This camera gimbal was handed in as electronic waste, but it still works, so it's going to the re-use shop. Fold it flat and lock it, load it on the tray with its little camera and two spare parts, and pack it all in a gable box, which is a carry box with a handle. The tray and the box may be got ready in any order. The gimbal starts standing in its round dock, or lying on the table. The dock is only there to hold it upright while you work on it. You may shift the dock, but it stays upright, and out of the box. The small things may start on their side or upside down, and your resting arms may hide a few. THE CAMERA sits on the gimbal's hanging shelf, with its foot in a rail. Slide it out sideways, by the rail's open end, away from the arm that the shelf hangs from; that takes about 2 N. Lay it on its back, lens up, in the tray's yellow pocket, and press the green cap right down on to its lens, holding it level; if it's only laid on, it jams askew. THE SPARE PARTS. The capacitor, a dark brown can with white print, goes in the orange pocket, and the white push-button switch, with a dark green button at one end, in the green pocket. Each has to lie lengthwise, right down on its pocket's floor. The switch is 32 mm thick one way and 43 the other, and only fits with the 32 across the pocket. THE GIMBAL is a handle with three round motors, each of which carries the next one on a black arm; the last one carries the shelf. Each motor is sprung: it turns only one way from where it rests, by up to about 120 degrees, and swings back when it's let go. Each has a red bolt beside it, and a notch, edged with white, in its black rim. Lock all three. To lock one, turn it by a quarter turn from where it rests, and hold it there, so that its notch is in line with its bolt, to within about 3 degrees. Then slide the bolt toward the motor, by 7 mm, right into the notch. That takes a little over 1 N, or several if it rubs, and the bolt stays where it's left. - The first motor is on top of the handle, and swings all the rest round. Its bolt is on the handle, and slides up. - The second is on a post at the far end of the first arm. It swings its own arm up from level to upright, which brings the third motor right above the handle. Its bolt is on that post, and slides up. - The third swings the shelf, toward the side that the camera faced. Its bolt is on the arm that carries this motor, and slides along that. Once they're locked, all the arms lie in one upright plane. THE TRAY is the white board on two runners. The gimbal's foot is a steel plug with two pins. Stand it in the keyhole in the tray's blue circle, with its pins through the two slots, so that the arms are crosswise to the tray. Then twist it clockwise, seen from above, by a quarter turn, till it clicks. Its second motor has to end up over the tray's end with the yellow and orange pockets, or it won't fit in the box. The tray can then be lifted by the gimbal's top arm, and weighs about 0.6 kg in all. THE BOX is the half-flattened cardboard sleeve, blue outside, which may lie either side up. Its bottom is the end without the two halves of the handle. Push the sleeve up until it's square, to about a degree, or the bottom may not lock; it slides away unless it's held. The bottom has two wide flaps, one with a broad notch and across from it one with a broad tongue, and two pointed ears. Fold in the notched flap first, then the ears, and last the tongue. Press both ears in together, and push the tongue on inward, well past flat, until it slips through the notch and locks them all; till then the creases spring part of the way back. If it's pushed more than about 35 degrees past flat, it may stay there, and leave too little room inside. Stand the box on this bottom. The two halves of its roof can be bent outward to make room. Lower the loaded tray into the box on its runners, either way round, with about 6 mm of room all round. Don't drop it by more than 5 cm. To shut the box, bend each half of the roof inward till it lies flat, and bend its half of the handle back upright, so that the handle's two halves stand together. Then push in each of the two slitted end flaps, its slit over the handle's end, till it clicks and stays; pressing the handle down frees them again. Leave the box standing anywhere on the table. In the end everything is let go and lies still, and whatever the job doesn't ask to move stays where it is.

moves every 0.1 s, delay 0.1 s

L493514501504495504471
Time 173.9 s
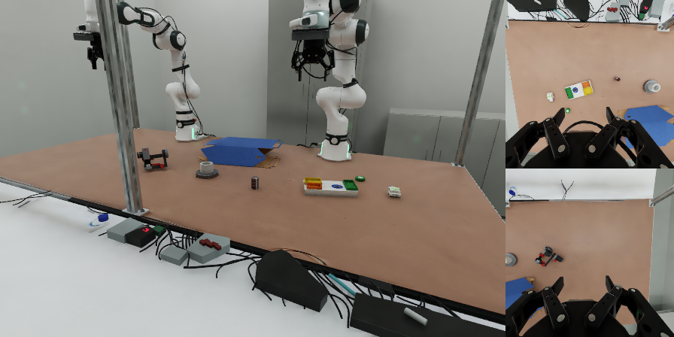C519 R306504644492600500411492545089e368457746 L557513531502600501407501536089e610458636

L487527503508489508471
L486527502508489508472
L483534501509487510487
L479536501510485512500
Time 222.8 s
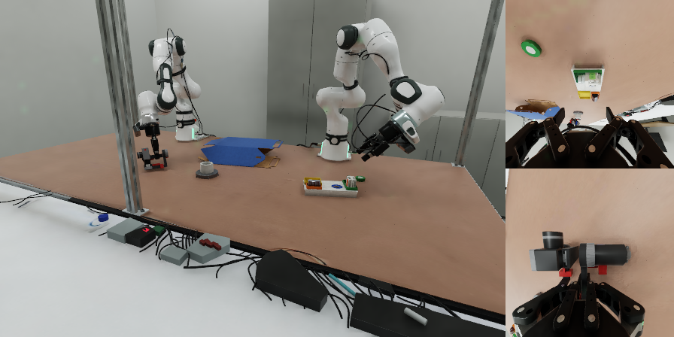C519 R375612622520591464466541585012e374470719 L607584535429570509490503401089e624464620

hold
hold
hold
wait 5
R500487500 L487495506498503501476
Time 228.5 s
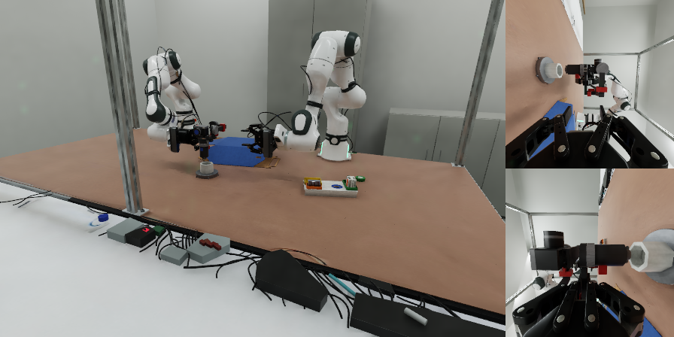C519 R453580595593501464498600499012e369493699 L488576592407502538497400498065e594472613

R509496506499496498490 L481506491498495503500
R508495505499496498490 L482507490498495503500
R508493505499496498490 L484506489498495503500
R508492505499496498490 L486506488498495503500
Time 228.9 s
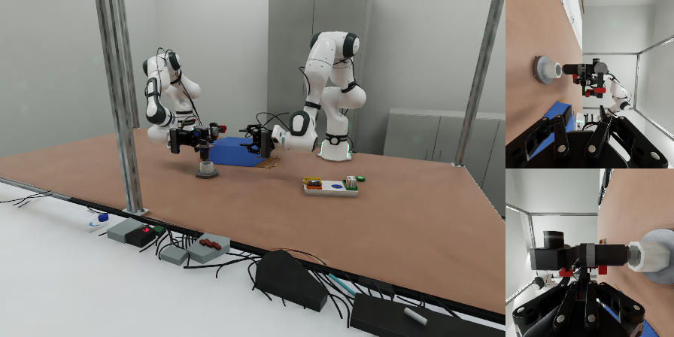C519 R454581595593501463498600499012e369494698 L486576593408501538498400498065e593473612

R508491506499496498490 L488506487498494502500
R509490506499496498490 L489505487498494502500
R509490506500496498490 L489505488498494502500
R509490506500496498490 L489505488498494502500
R508490506500496498490 L489505488498495502500
R508490506500496498490 L489505488498495502500
R508490506500496498490 L489505488498495502500
R508490506500496498490 L489505488498495502500
R508490506500496498490 L490505489498495502500
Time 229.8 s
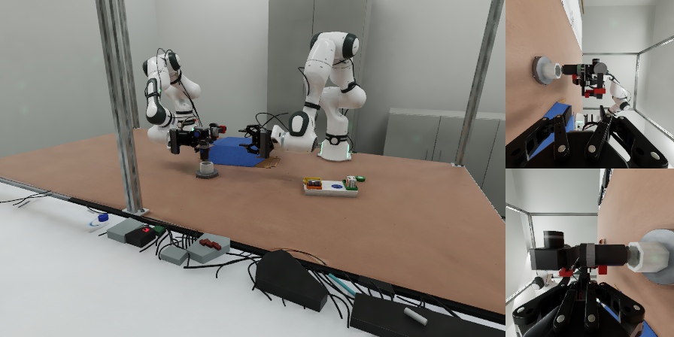C519 R454582595593501464499600499012e369495698 L485576593407501538498400498065e593474612

R507491505500496499490 L490505489498495502500
R505494505500497500490 L491505490498496502500
R502497504 L492504491498496502500
R500498504 L493504491499496502500
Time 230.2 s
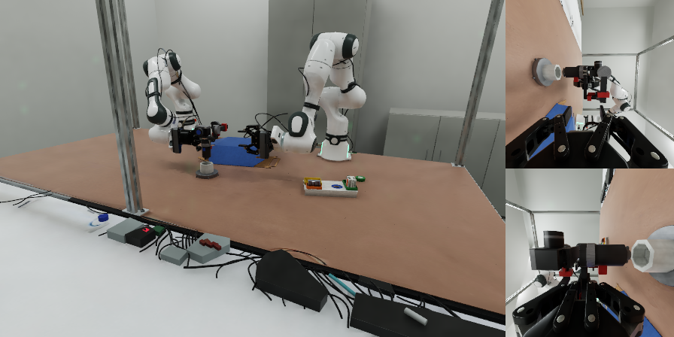C519 R456580595594499465500600498012e370495698 L484577592407501537499400499065e592474612

R499498504 L493503491499496501500
R499498504 L494503492499496501500
R499498504 L494503492499496501500
R499498504 L494503492499496501500
R499499503 L494503492499496501500
R499498502 L494503492499496502500
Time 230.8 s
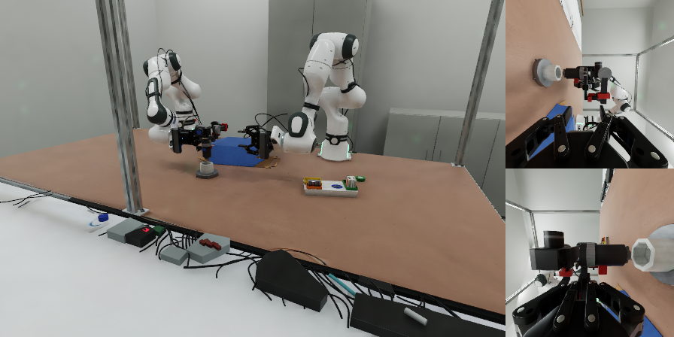C519 R456580596594499466500600498012e370495698 L484577592407501536499400499065e592475611

R499498502 L495502494499497502500
R500498502 L497502496
R500498502 L498501495
R500498502 L498500495
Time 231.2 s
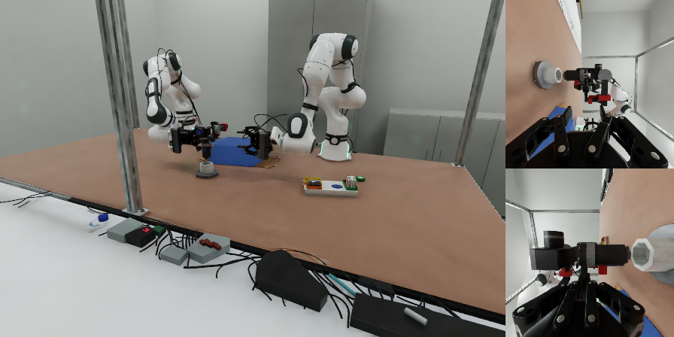C519 R456580596594499466500600499012e370494698 L483578591406500534499400499065e592475611

R500498502 L498500495
R500498502 L499500496
R500499502 L499500496
R500500502 L499500496
R500501502 L499500496
